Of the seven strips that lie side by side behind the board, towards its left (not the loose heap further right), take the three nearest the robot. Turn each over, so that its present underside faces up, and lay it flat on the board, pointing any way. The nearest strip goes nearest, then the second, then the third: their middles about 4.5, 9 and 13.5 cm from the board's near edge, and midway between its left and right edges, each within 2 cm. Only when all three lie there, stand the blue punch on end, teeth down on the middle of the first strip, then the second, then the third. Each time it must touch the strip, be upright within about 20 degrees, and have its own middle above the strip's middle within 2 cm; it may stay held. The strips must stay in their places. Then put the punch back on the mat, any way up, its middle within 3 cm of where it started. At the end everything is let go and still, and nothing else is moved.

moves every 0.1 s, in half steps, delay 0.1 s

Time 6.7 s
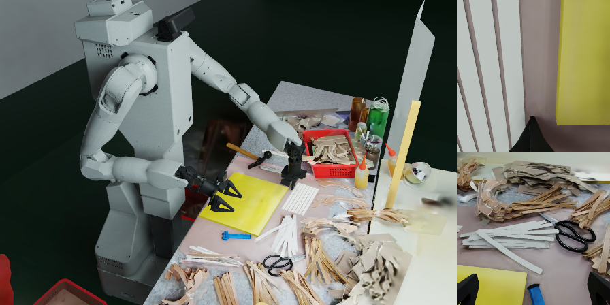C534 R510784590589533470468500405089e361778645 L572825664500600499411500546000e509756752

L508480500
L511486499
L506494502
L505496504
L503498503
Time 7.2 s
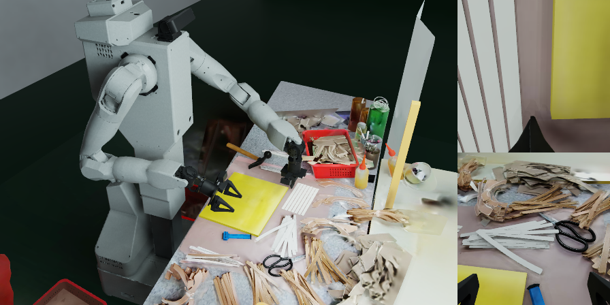C534 R510784590589533470468500405089e361778645 L572823664500600499411500546000e510755752

L503498503
L503498503
L504498501
hold
hold
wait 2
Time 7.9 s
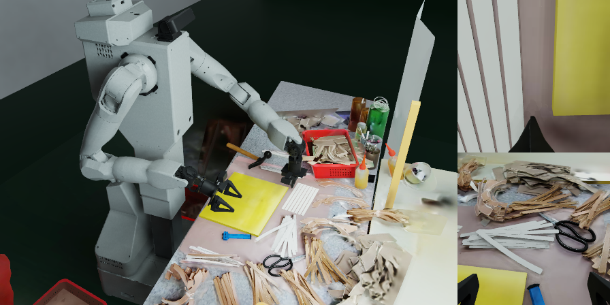C534 R510784590589533470468500405089e361778645 L573823664500600499411500546000e509756753

L505500497495500490500
L510500495490500478500
L512504495486498471500
L513510500484498468500
L508512502488500471500
L503510503489500474500
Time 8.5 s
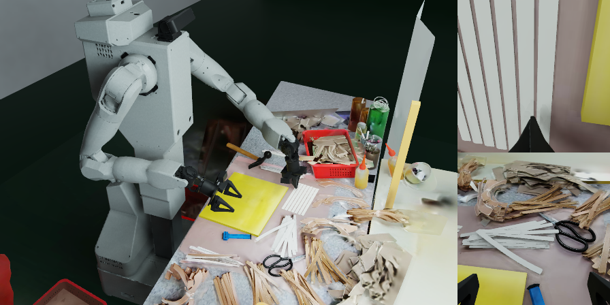C534 R510784590589533470468500405089e361778645 L577822662525596487414528543000e505758758

L501506502494498486500
L497506503
hold
hold
hold
